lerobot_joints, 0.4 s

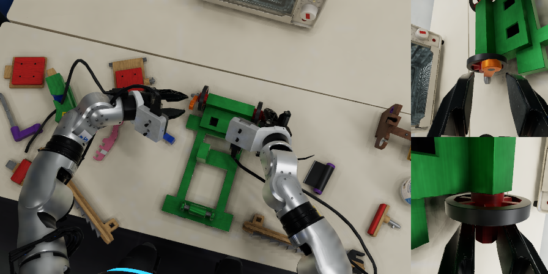R joints -61 -40 54 13 -9 31 24, 424 -106 24, 73 21 -65, 67 -6 74, 16. L joints -65 44 -49 52 -6 -44 -38, 394 68 62, 41 -79 -45, -67 8 -74, 30. Camera 143 -40 808, 25 6 -97, 23 -97 0
{"right_j1.pos": -60.7, "right_j2.pos": -39.7, "right_j3.pos": 54.1, "right_j4.pos": 13.2, "right_j5.pos": -9.1, "right_j6.pos": 31.0, "right_j7.pos": 24.1, "right_grip.pos": 19, "left_j1.pos": -65.0, "left_j2.pos": 44.1, "left_j3.pos": -49.1, "left_j4.pos": 52.1, "left_j5.pos": -6.3, "left_j6.pos": -43.8, "left_j7.pos": -37.6, "left_grip.pos": 37}

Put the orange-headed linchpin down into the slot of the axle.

{"right_j1.pos": -60.7, "right_j2.pos": -39.7, "right_j3.pos": 54.1, "right_j4.pos": 13.2, "right_j5.pos": -9.1, "right_j6.pos": 31.0, "right_j7.pos": 24.1, "right_grip.pos": 0, "left_j1.pos": -62.6, "left_j2.pos": 48.9, "left_j3.pos": -48.0, "left_j4.pos": 45.5, "left_j5.pos": -9.3, "left_j6.pos": -42.2, "left_j7.pos": -39.2, "left_grip.pos": 38}
